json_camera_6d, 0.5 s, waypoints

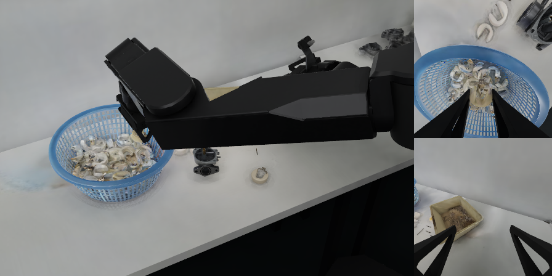R 200 -164 1339, -74 -10 66, 61 -51 61, 99. L -150 -12 1164, -5 69 72, 57 62 -55, 39. Camera 839, 0 -77 -64
{"right": {"position": [0.200, -0.164, 1.339], "rotation": [-0.279, -0.854, -0.439, 0.608, -0.511, 0.607], "gripper": 0.099}, "left": {"position": [-0.150, -0.012, 1.164], "rotation": [0.824, -0.382, 0.419, 0.565, 0.616, -0.549], "gripper": 0.039}}

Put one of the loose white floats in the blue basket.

{"right": {"position": [0.200, -0.164, 1.339], "rotation": [-0.279, -0.854, -0.439, 0.608, -0.511, 0.607], "gripper": 0.099}, "left": {"position": [-0.164, 0.011, 1.174], "rotation": [0.839, -0.346, 0.421, 0.540, 0.632, -0.556], "gripper": 0.014}}
